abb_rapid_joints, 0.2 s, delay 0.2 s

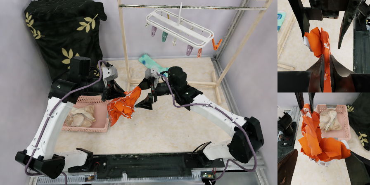R joints 36 77 61 4 -54 -8, 228 28 296, 0 99 -12, 100 0 -3, 88. L joints -20 72 89 -57 56 33, 210 88 357, 12 -93 -34, -99 -13 0, 9. Camera -184 18 932, 56 0 -83, -3 -100 -2
T_ROB_R: MoveAbsJ [36.1,76.8,61.5,3.5,-53.7,-7.7], vmax, fine, tool0;
T_ROB_R: g_MoveTo 88.2;
T_ROB_L: MoveAbsJ [-20.4,71.6,89.2,-57.0,56.0,33.2], vmax, fine, tool0;
T_ROB_L: g_MoveTo 9.2;

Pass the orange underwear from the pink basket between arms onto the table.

T_ROB_R: MoveAbsJ [38.1,78.8,62.9,6.5,-50.9,-6.1], vmax, fine, tool0;
T_ROB_R: g_MoveTo 48.7;
T_ROB_L: MoveAbsJ [-20.4,71.6,89.2,-57.0,55.8,33.2], vmax, fine, tool0;
T_ROB_L: g_MoveTo 0.0;
